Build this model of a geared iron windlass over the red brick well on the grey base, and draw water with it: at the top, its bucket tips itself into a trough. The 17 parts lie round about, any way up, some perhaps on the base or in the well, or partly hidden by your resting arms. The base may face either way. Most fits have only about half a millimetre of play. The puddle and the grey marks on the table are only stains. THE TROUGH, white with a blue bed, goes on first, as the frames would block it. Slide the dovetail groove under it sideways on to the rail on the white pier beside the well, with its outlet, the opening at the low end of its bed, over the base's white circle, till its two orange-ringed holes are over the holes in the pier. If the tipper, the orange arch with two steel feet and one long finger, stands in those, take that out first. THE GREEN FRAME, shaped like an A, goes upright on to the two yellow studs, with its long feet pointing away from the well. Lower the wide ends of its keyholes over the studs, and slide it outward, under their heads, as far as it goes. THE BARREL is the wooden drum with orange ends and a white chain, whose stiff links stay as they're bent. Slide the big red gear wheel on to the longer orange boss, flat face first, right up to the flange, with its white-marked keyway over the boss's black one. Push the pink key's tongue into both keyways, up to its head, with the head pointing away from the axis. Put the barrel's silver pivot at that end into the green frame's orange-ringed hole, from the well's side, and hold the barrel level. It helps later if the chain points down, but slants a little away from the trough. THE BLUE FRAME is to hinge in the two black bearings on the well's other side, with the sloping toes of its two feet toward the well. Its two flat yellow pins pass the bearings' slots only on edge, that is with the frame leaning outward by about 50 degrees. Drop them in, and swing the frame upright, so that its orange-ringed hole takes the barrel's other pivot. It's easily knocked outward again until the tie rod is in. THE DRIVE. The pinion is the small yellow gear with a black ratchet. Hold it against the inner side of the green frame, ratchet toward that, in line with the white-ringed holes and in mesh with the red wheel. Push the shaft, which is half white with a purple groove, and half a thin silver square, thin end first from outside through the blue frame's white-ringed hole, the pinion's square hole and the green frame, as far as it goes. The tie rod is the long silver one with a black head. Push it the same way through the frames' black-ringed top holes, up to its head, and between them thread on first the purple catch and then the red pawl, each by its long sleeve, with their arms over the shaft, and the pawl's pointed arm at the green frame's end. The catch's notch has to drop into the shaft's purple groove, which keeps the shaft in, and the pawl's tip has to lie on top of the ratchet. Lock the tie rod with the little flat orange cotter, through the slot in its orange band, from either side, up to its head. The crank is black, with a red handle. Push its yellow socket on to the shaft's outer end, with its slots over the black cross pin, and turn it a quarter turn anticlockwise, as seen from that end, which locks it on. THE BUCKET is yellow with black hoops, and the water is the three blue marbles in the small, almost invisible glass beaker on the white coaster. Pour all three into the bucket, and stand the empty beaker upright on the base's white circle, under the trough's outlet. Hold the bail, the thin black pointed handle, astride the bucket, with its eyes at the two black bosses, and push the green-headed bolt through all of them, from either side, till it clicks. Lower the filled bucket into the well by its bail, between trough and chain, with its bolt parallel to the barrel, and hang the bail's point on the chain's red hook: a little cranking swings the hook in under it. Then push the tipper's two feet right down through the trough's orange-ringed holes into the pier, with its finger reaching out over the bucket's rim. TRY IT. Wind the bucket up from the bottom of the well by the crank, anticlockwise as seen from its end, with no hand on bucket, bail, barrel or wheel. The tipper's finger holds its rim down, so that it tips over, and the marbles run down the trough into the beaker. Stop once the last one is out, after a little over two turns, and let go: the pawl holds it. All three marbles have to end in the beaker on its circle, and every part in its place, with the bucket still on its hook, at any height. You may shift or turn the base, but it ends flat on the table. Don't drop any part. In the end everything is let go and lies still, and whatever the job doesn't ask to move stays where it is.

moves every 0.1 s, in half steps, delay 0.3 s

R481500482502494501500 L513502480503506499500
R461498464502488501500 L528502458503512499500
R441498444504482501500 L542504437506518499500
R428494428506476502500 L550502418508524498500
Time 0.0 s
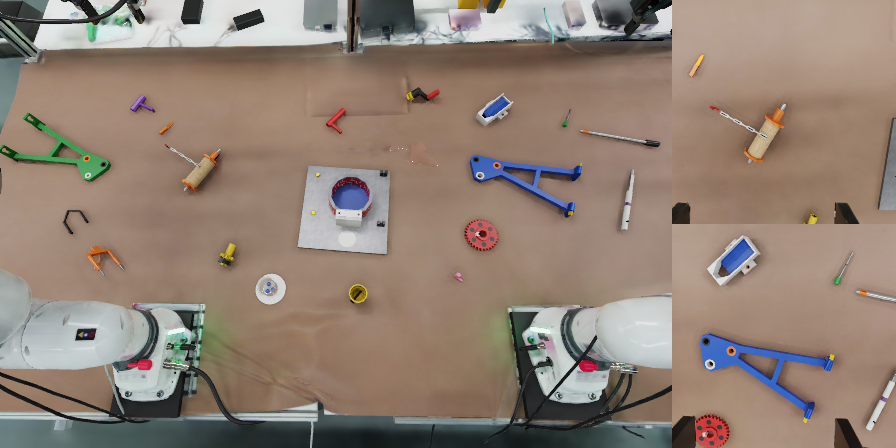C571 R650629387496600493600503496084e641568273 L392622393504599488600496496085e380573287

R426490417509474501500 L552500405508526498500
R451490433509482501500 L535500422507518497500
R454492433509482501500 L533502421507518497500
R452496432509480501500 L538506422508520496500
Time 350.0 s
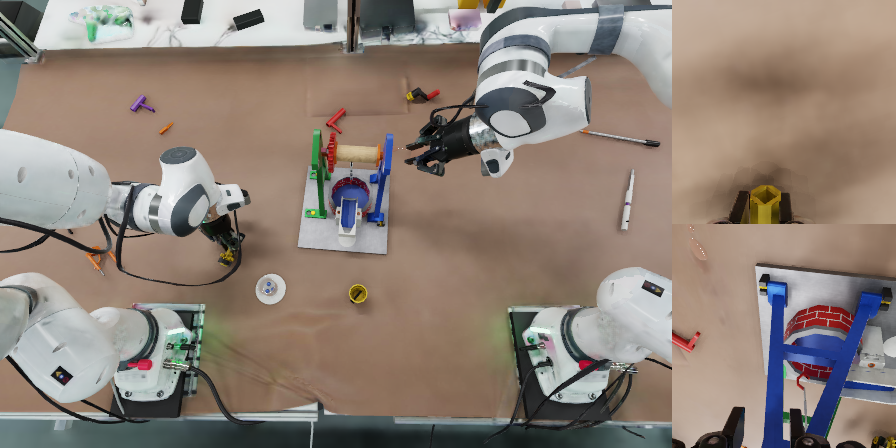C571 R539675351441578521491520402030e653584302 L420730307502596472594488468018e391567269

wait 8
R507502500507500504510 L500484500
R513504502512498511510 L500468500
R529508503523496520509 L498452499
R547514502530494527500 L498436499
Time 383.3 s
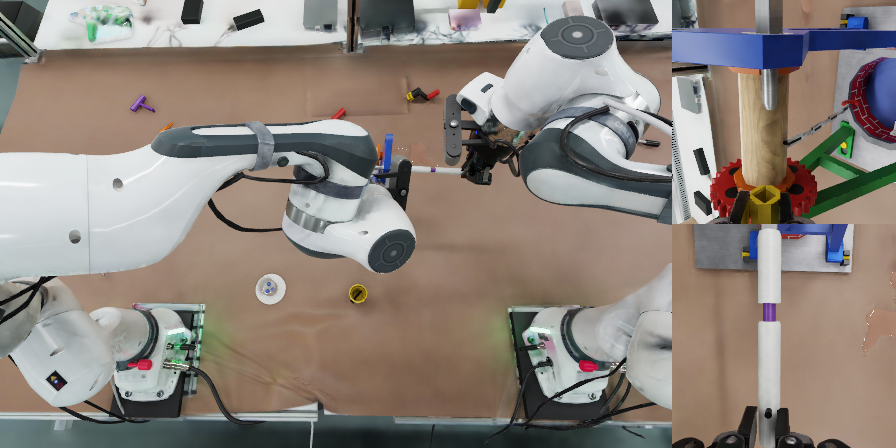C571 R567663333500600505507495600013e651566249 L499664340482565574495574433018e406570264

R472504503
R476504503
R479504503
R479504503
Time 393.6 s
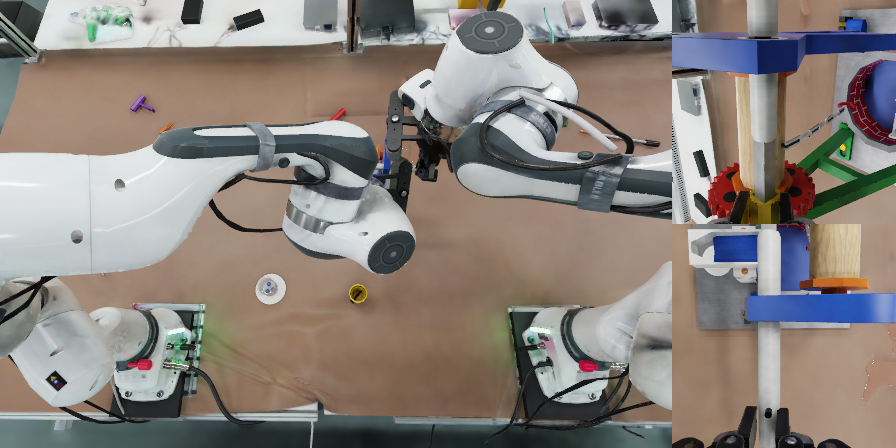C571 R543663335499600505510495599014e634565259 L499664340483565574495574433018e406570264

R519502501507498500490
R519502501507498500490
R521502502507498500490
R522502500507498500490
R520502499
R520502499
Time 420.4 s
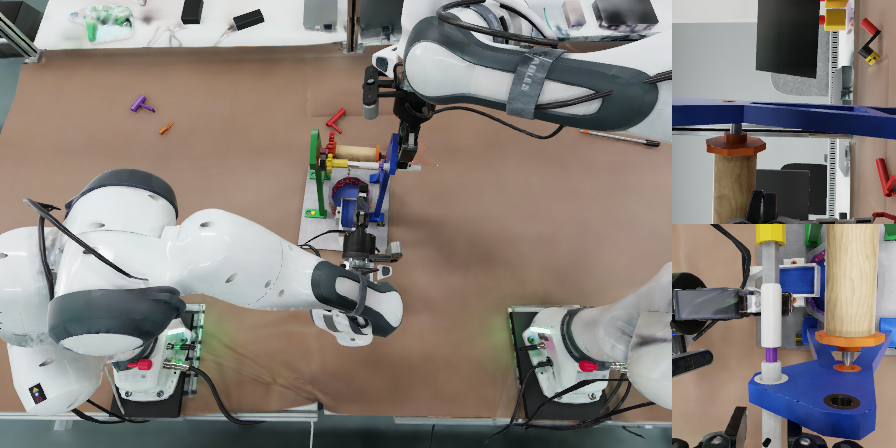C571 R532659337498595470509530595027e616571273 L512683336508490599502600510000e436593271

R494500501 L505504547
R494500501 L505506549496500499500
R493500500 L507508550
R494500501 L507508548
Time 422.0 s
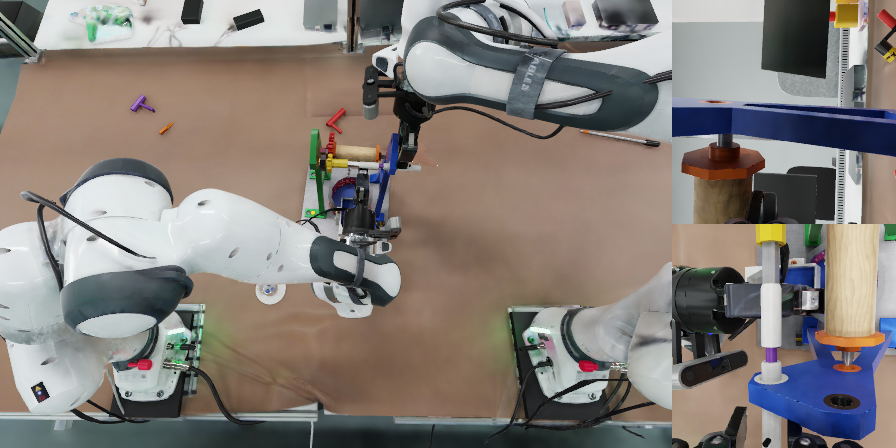C571 R532659337497595470509530595027e616571273 L513681350509487599503599512000e435594275

R494500501 L505500511
R494500501 L503500509
R493500500 L503498509
R494500501 L503498509
R494500501 L503496509
R494500501 L503494509
R494500501 L503494509
R494500501 L503494509
R494500501 L503494509
R494500501 L502496508
R494500501 L503494507
R493500500 L501494503
R493500500 L500492500
R494500498 L500492500
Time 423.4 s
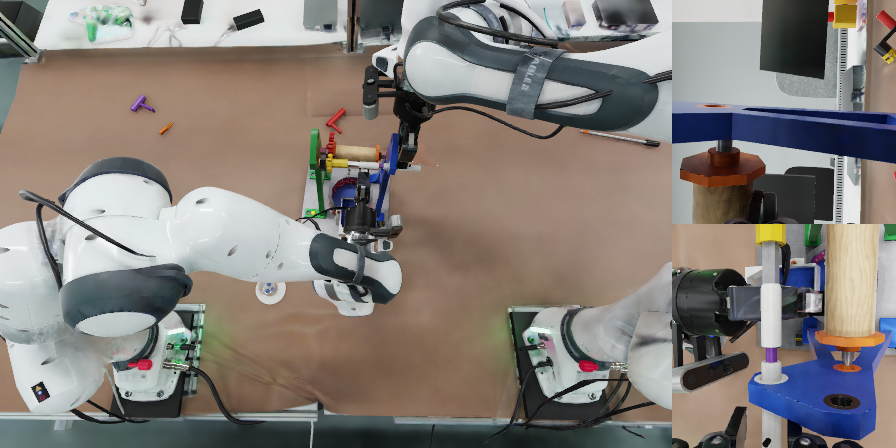C571 R532659337497595470509530595027e616571273 L513681351509489599503599511000e435594275

R494500498 L500492500
R494500498 L500492500
R494500498 L500492500
R494500498 L500492500
R494500498 L498492499
R494500498 L498492499
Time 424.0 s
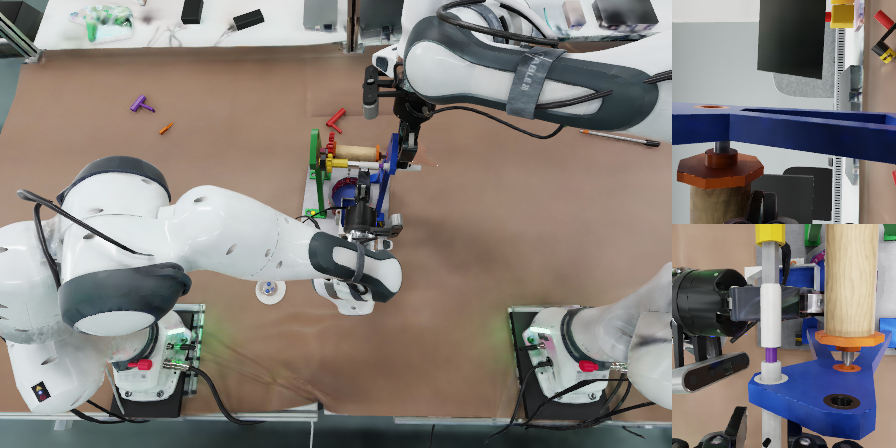C571 R532659338497595470509530595027e616571273 L513681351509489599502599510000e435594275

R494500498 L498492499
R494500498 L498492499
R494500498 L498492499
R494500498 L498492499
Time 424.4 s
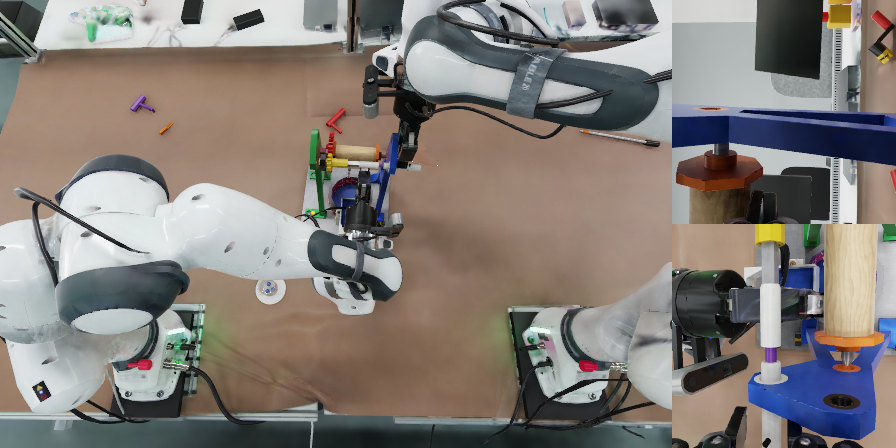C571 R532659338497596471509530595027e616571273 L514681351509491599502600509000e434593276

R494500498 L498492499
R494500498 L498492499
R494500498 L498492499
R494500498 L498492499
R494500498 L498494499
R494500498 L498494499
L497498498
R511506495 L497502498
R515508496
R514508497
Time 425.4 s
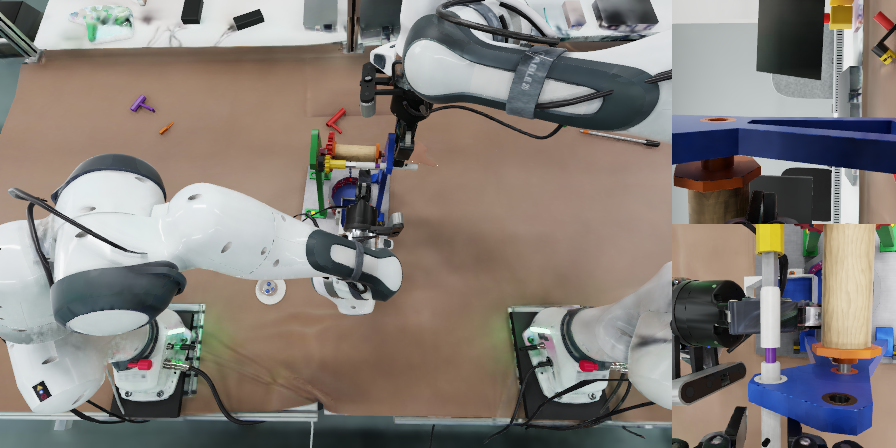C571 R530658338495596472508529595027e616571273 L514680351509490599502600510000e434593275

R514506497
R514504497
R514504497
R514502497
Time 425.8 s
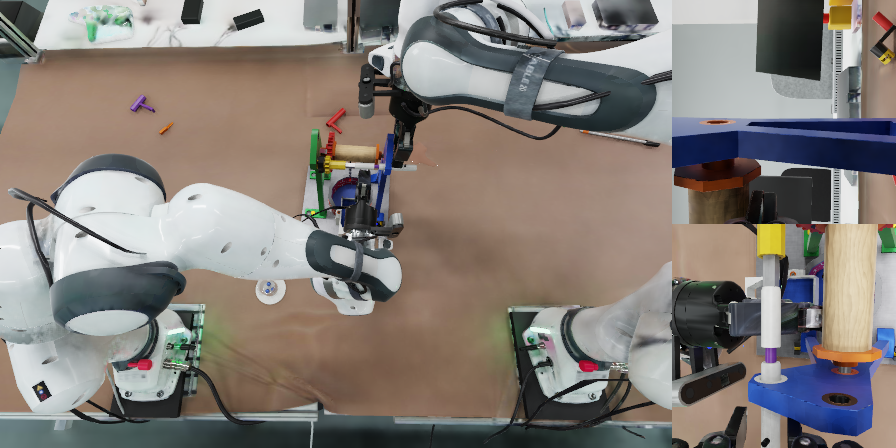C571 R530658338496596471508529595027e615571273 L514680351509490599502600509000e434593275

R514502497
R511502498
R506502499
R501502498
R498502499
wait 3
R504500498
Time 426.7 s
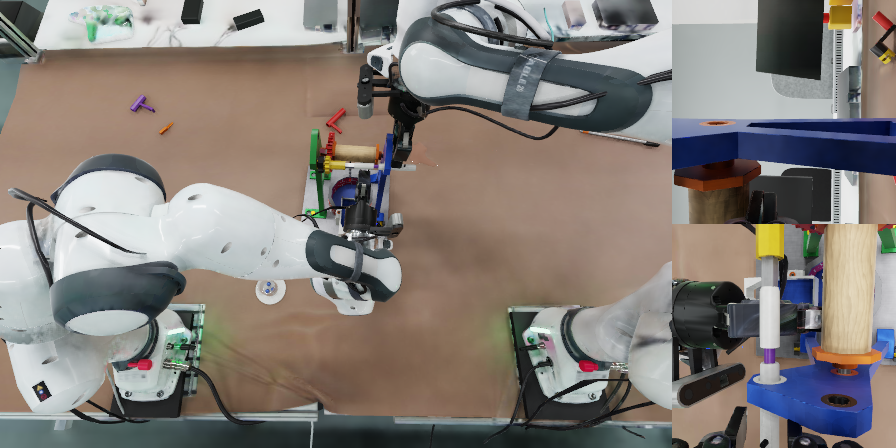C571 R529659338496596472508529595027e615572273 L513680351509490599502600510000e434593275

R505498496
R505498496
R505498496
R505498496
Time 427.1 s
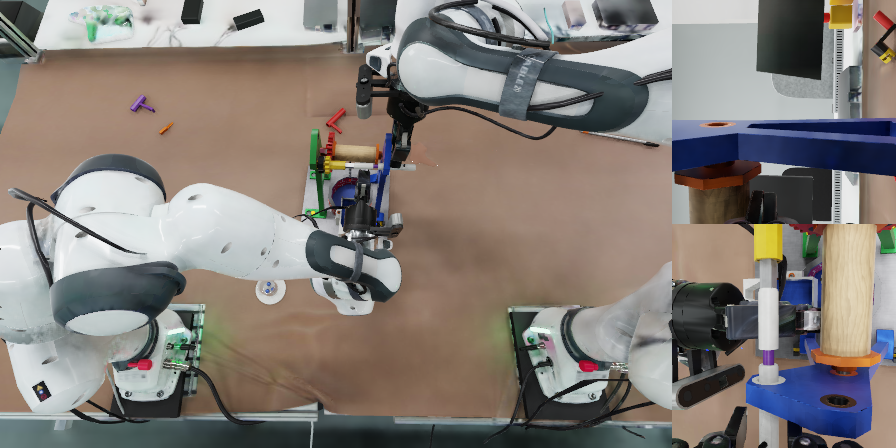C571 R529659338496596472508529595027e614572273 L513680351509490599501600510000e434593275

R505498496
R504498498
R504500501
R504500501
R506500502
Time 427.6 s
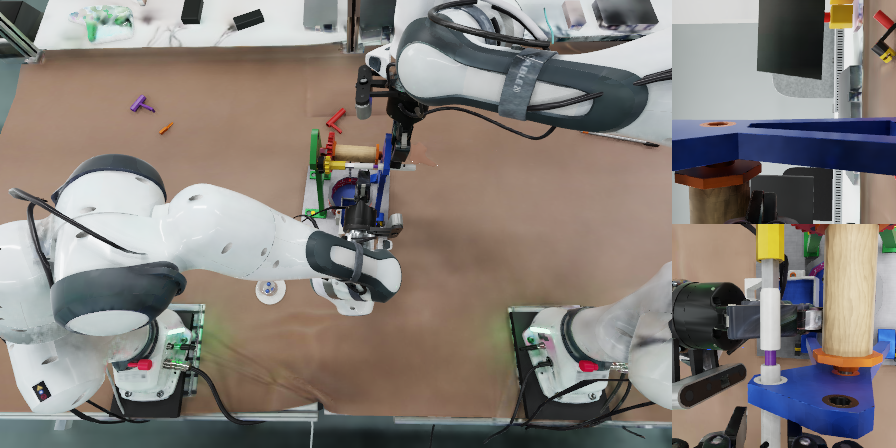C571 R529659338496596471509529595027e614572274 L513680351509490599501599510000e434593275

R506500502
R506500502 L501504503
R506500502 L501506503
R506500502 L501510503
R506500502 L502512501
R505500503 L502514501
R503500502 L503518499
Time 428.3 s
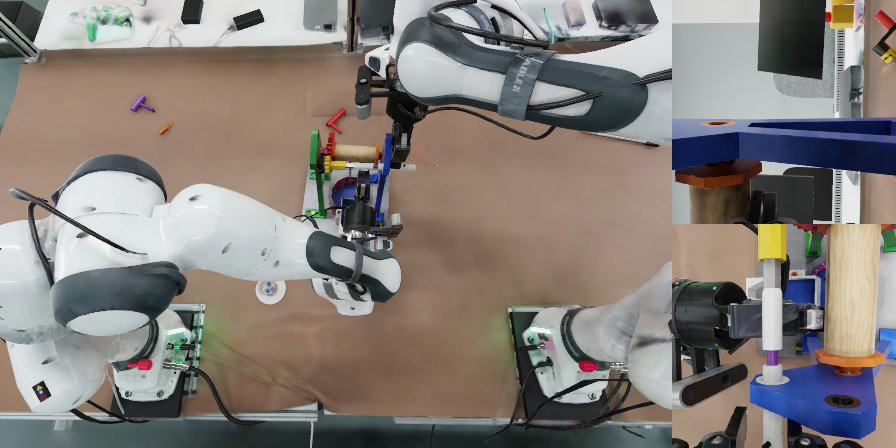C571 R529659337497596471509529595027e614572274 L513680351509490599502599510000e434593275

L503518492
L502518482
L502518475
L502520468
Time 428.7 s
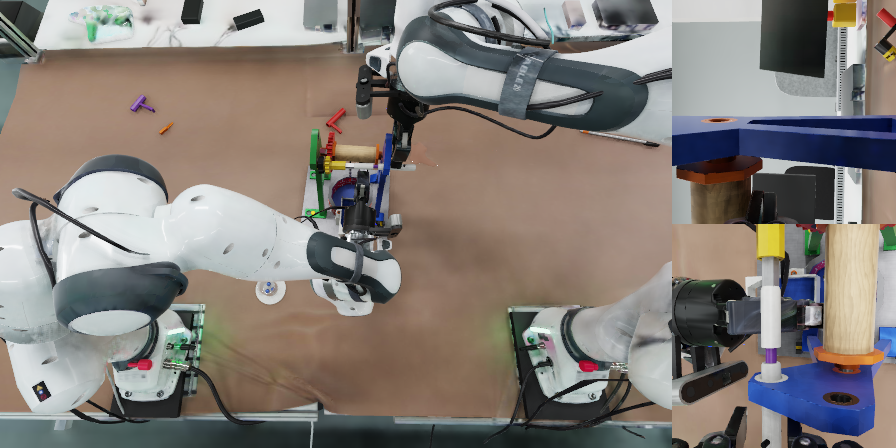C571 R529659338497596471509529595027e614572274 L513680351509489599502599511000e434593275

L498522463
L496526459
L491530448493500500500
L489532437492500502500
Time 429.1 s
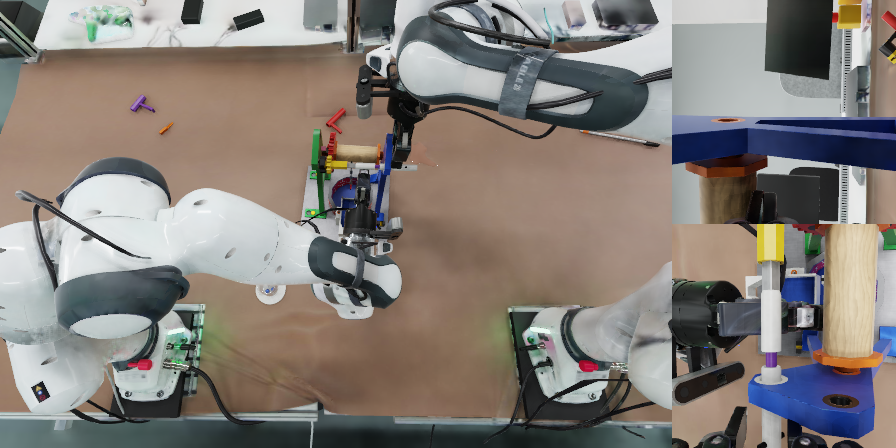C571 R529659338497596471509530595027e614572274 L513679349509486599502599513000e435593274

L487534433492500502500
L487534436489500502500
L487534443489500502500
L488532461489500502500
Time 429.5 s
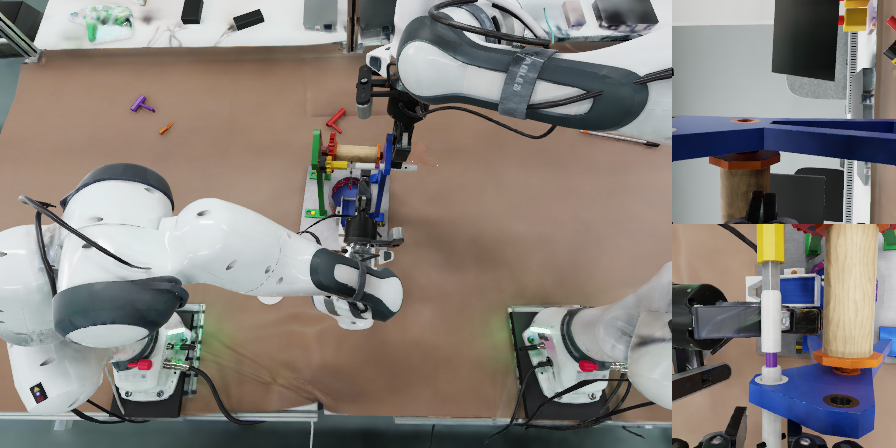C571 R529659338497596471509530595027e614572274 L513678343509484598503599515000e436593272

L487530469489500502500
L487530472489500502500
L486530471489498502500
L487530469489498502500
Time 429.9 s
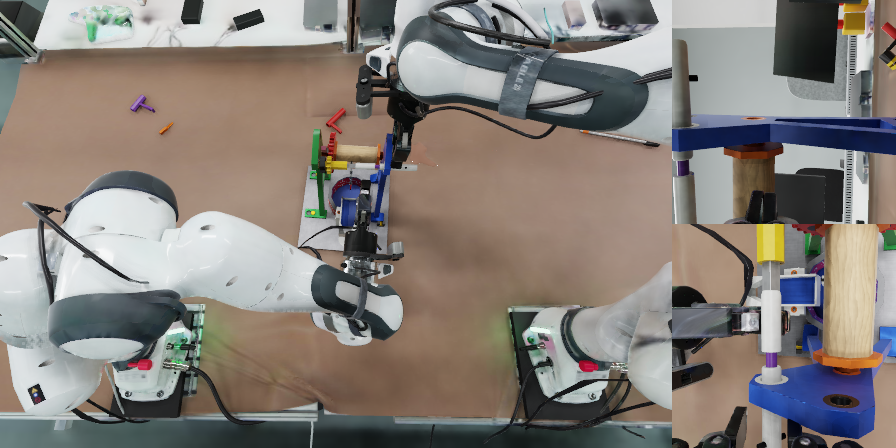C571 R529659338497596471509530595027e614572274 L513678336510484598503599515000e436593270

L488528468489500502500
L488530468489500502500
L487530472489500502500
L488528478489500502500
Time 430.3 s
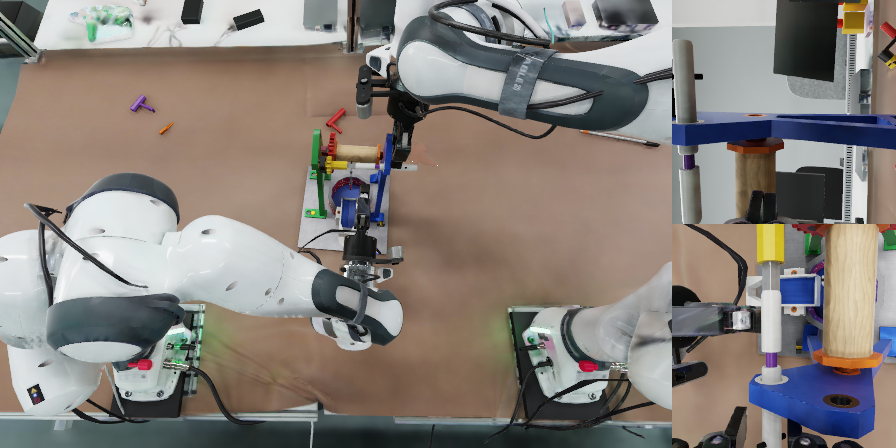C571 R529659338497596471509530595027e614572274 L513678333509484598503599515000e437593269

L489528483489500502500
L489528488489500502500
L488528489489498502500
L488528489489498502500
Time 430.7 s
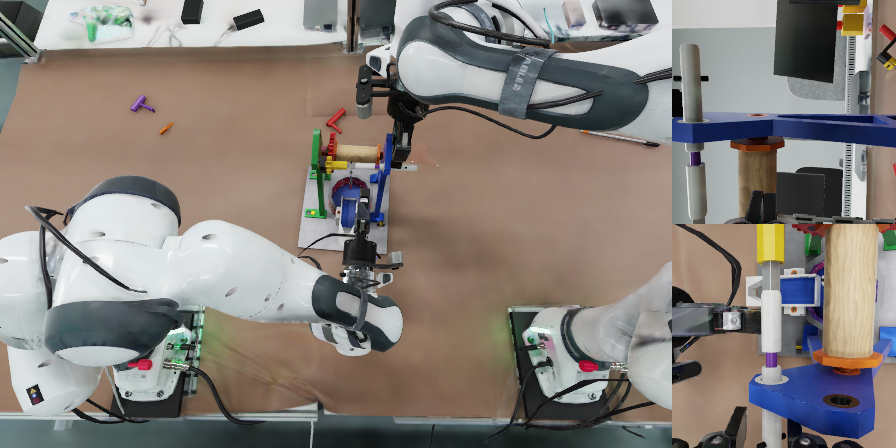C571 R529659338497596471509530595027e614572274 L513679331510484598503599515000e437593268

L489528488489500502500
L491528489489500502500
L491528489489500502500
L491528489489500502500
L491528489489500502500
L491528489489500502500
L492526490489500502500
L497520493492500502500
L498510499
L501506503
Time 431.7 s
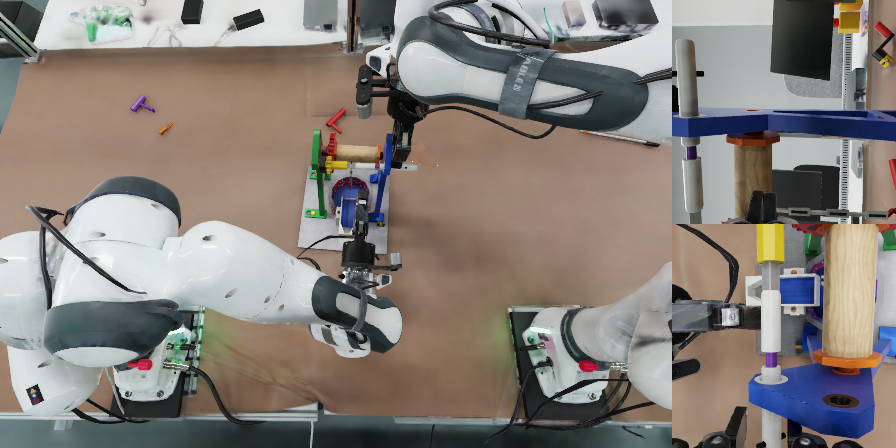C571 R529659338497596471509529595027e614572274 L512680330509486599503599514000e437593268

L501506503
L501506503
L501506503
L501506503
L501504503
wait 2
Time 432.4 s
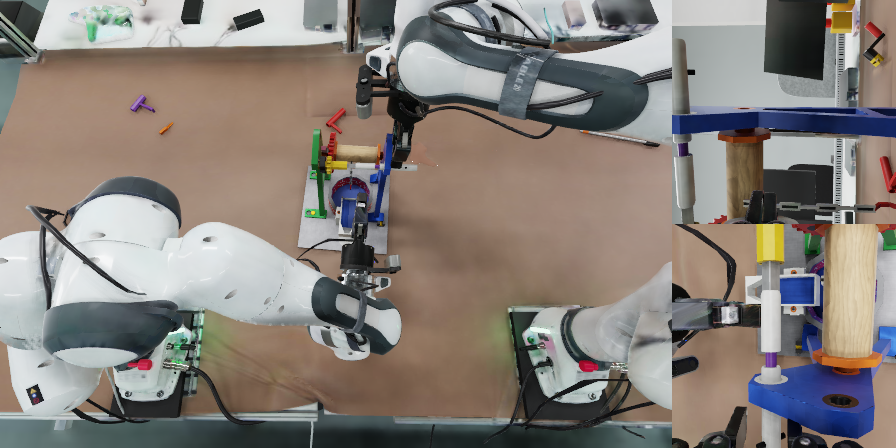C571 R529659338497596471509529595027e614572274 L511682329509488599502599512000e437593268

hold
hold
hold
hold
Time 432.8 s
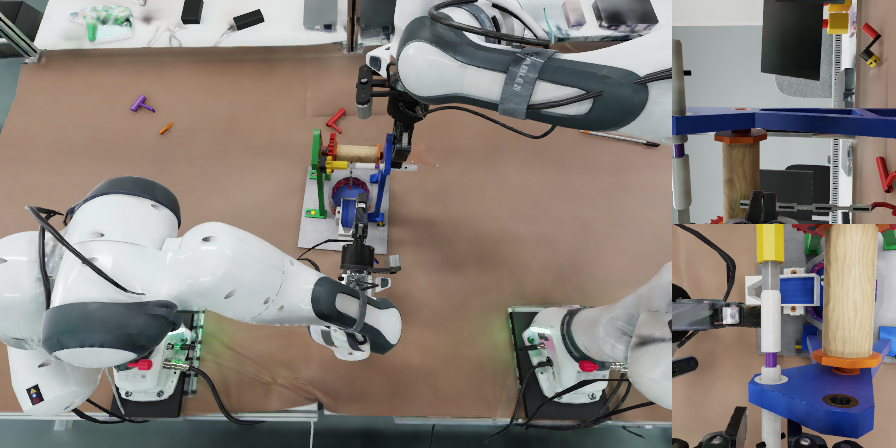C571 R529659338497596471509529595027e614572274 L511682329509489599502599511000e437593268

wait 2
R507502500
R513502499
R517500499
R521500497
R526502493506500502500
R529504488512500501500
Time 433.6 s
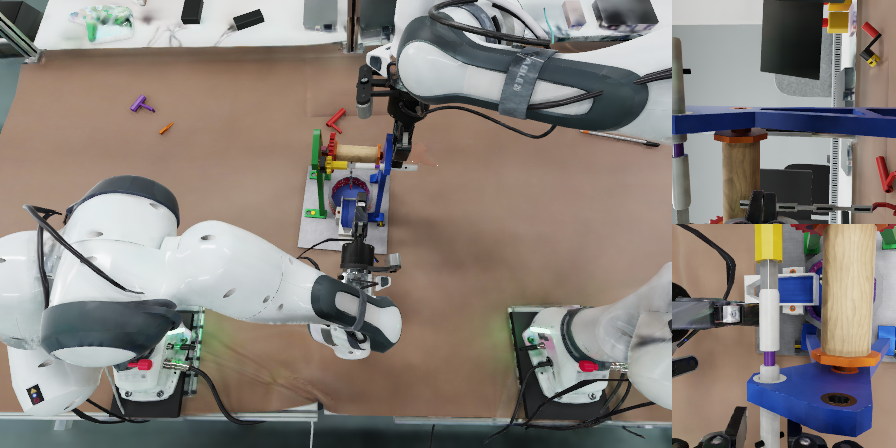C571 R530659338497596471509529595027e614572274 L511682330509489599502599511000e437593268

R534504482519500501500
R537502474523500501500
R534500467523502501500
R533500465523502501500
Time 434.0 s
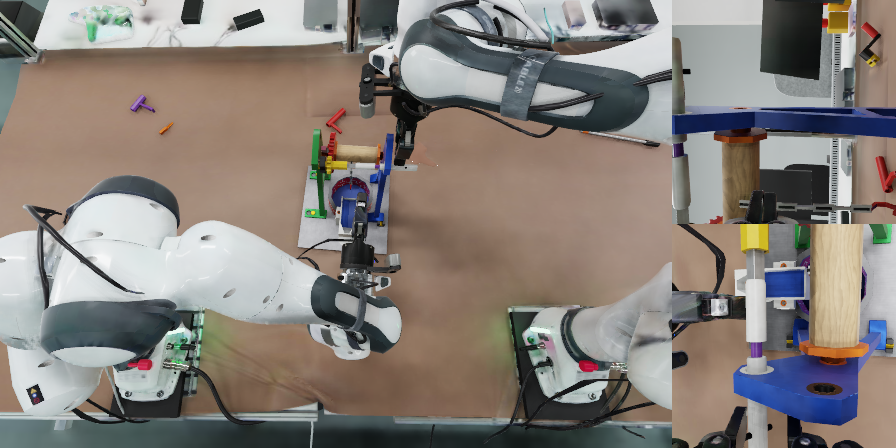C571 R532660340498597474509526596027e615571273 L511682329509489599502599511000e437593268

R528500466518502502500
R523502470515502503500
R518506473513504502500
R513508477514504500500
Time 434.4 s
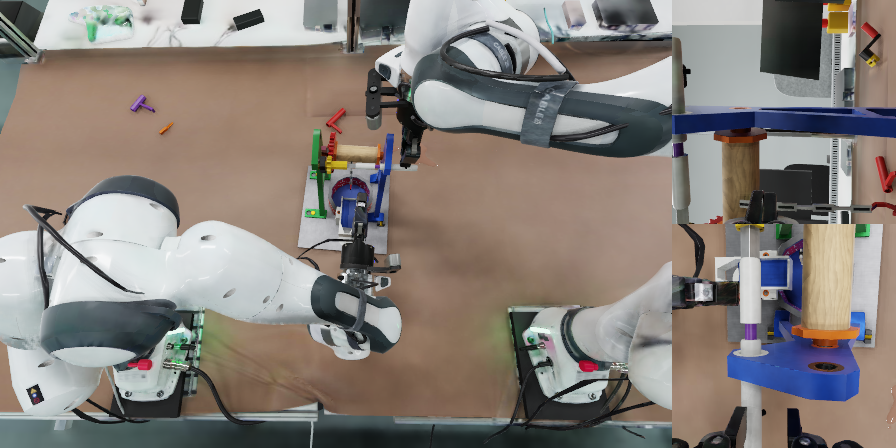C571 R535660339500599485508515599027e620569269 L511682329509489599502599511000e437593268

R512510479516502498500
R510510478517502499500
R510510478517502499500
R513510477516502501500
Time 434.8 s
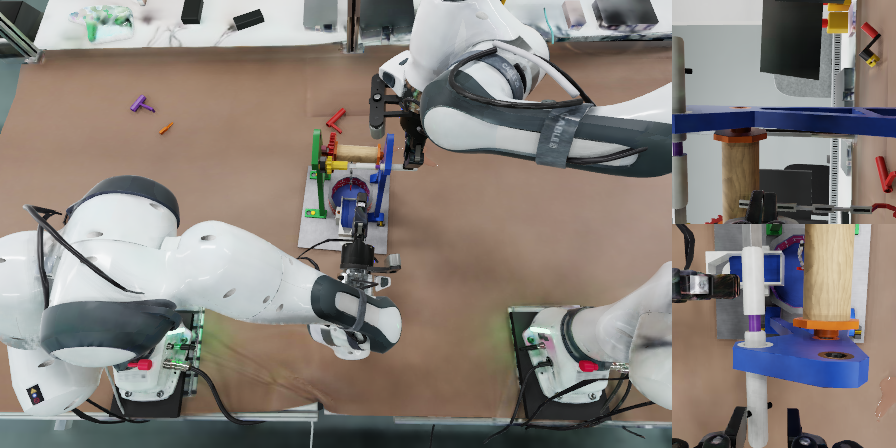C571 R536660339501600492508507599027e624568266 L511682329509489599502599511000e437593268

R513510477516502501500
R513508477511502502500
R513506477506504502500
R513506480
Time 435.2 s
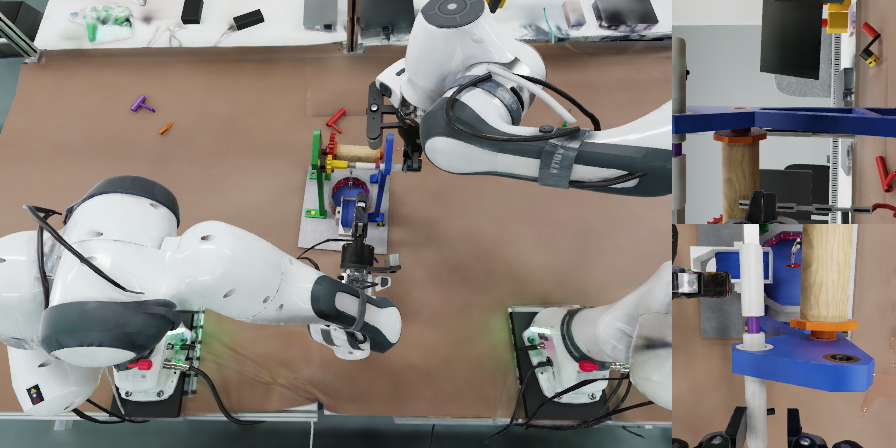C571 R536662338503600501507499600027e625567264 L511682329509489599502599511000e437593268

R511504483
R511502483
R510502485
R510502485
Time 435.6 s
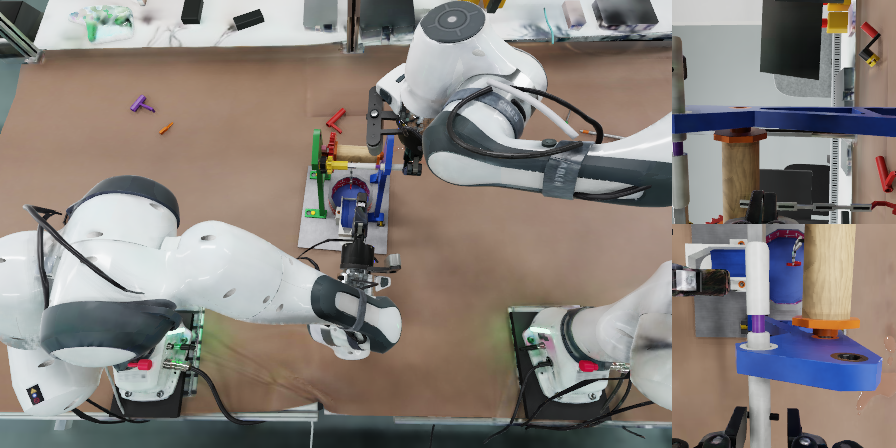C571 R536662338503600504508496600027e626567263 L511682329509489599502599511000e437593268

R510502485
R510502485
R510502485
R510502485
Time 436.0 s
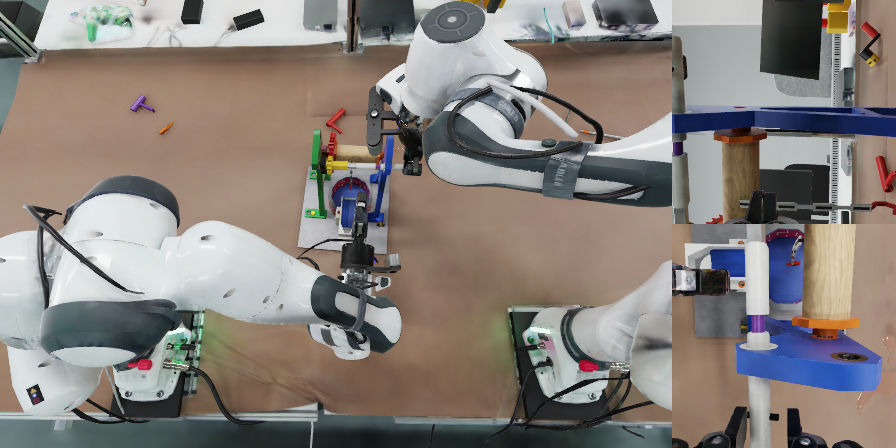C571 R536662338503600504508496600027e626567263 L511682329509489599502599511000e437593268

R509500487
R507498493
R504496498
hold
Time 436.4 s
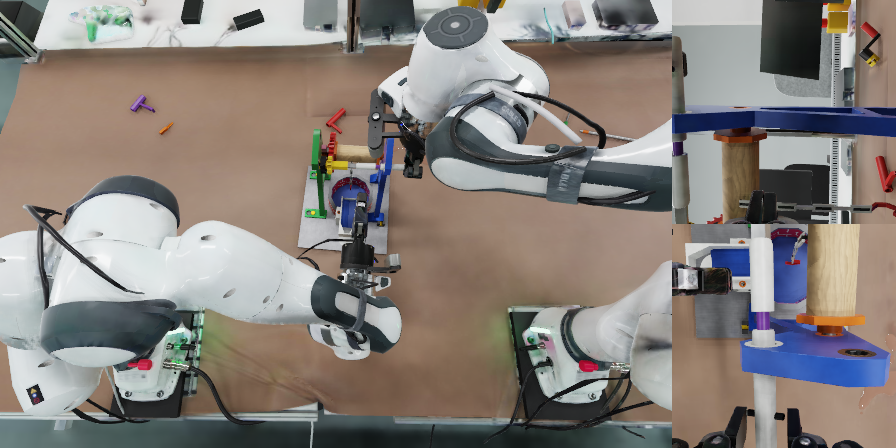C571 R537663336503600504509496600027e628566262 L511682329509489599502599511000e437593268

hold
R494500501
R494500501
R496500502
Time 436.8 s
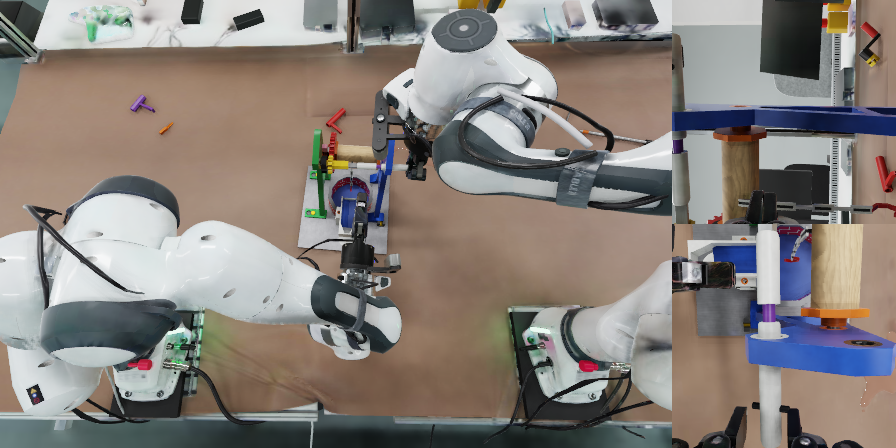C571 R538662335502600505509495599027e629566261 L511682329509489599502599511000e437593268

R496500502
R498500503
R498500503
R498500503
R498500503
R498500503
R498500503
R496500502
R496500502
R496500502
R496500502
R496500502
R496500502
R496500502
R496500502
R496500502
R496500502
R496502502
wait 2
R499502502500500500473
R500502500500500500473
R500502500500500500474
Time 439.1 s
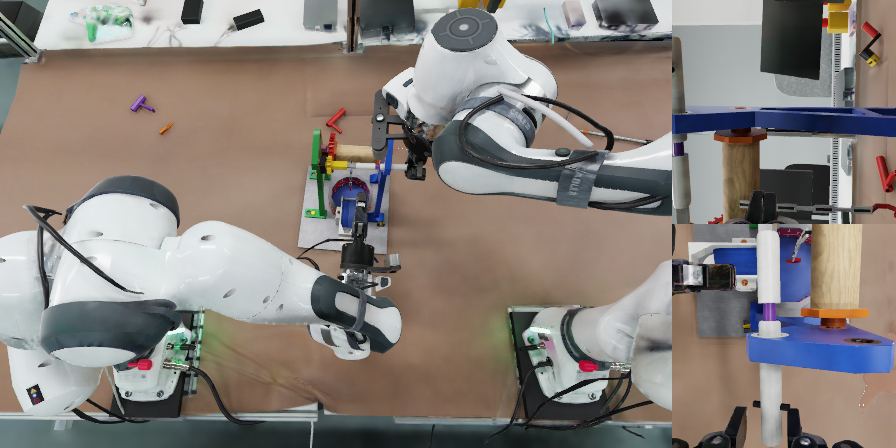C571 R538662336502600505509495599027e629566261 L511682329509489599502599511000e437593268

R499502497500498500481
R499504497500498500486
R499504497500498500486
R499502497500498500486
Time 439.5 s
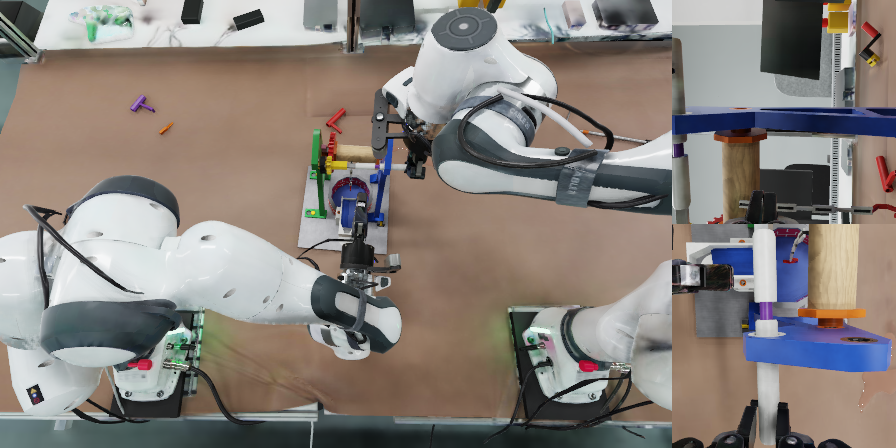C571 R538662336502600505509495599014e629566262 L511682329509489599502599511000e437593268

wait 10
R500504500
R500504500499500502490
R500504500
R500504500499500504490
R500504500
R500506500500500507490
R500506500501500506490
R501504498
R504504498
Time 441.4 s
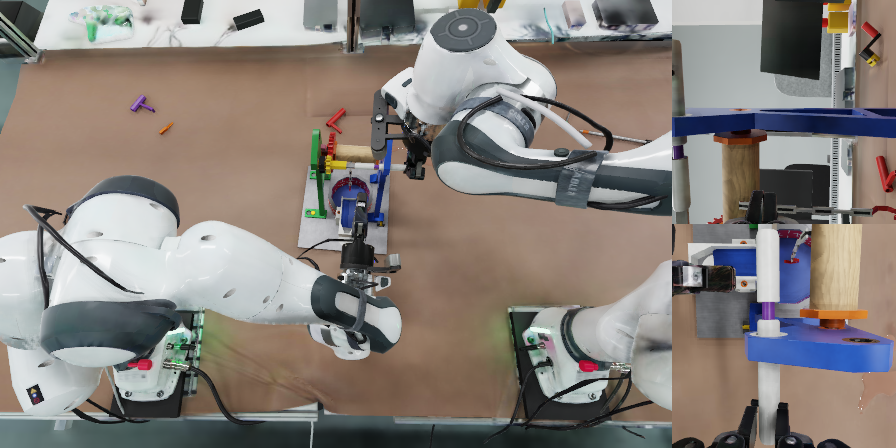C571 R537662336501600505508495600013e629566262 L511682329509489599502599511000e437593268

R504504498
R504504498
R504504498
R504504498
R504504498
R504504498
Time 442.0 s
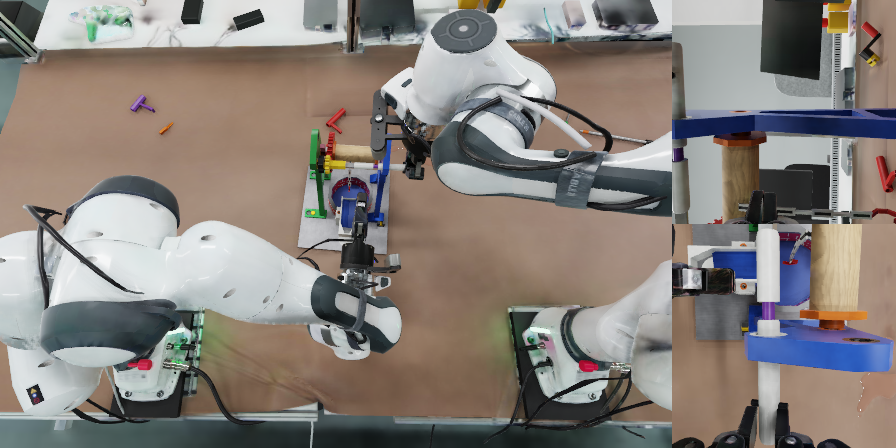C571 R537662336501600506508494600013e629566262 L511682329509489599502599511000e437593268

R504502498
R504502498
hold
hold
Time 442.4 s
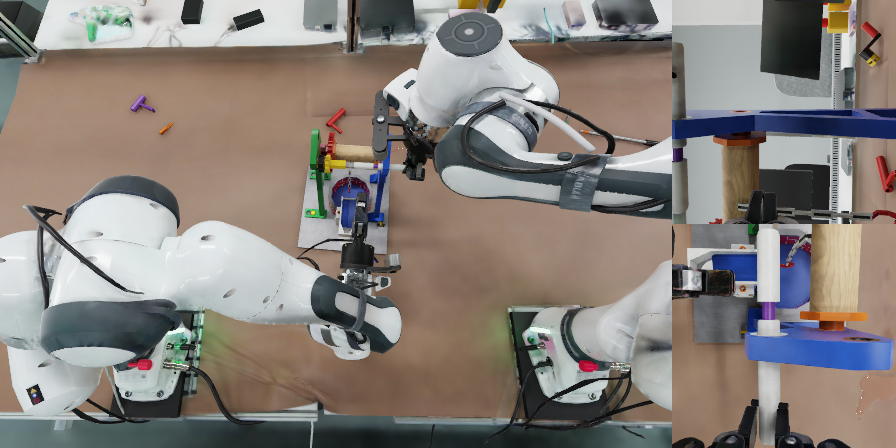C571 R537662336499600506508494599013e630566261 L511682329509489599502599511000e437593268

hold
hold
hold
hold
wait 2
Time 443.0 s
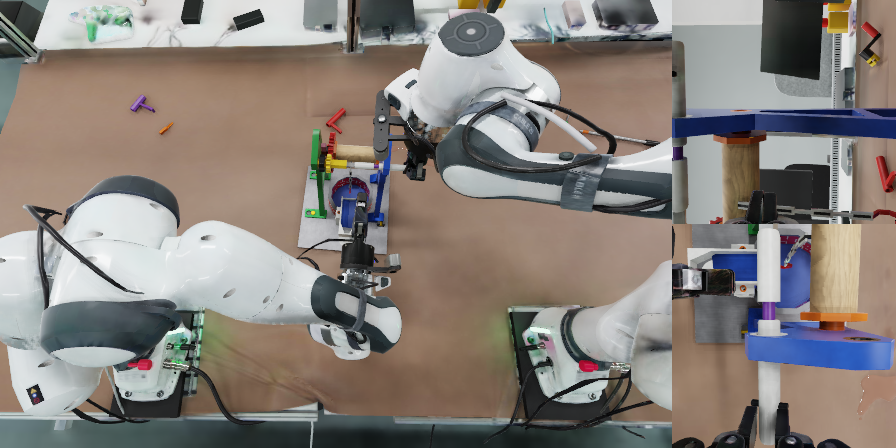C571 R537663336499600506508494599013e631566261 L511682329509489599502599511000e437593268

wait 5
L499500480
L498500460
L491492441
L483484428497500498500
L456466429488496489500
L434444434478494478500
L413430454472492467500
